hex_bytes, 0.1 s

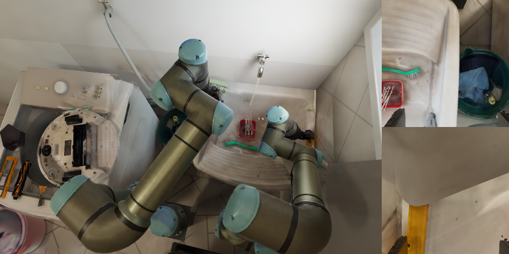R 409 1082 323, 54 84 -9, -83 54 14, 88. L -41 797 399, 1 100 0, -99 1 17, 87. Camera 1391, -9 93 36, 99 10 0

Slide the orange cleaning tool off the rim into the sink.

80180380C800800800000800800800800800800012
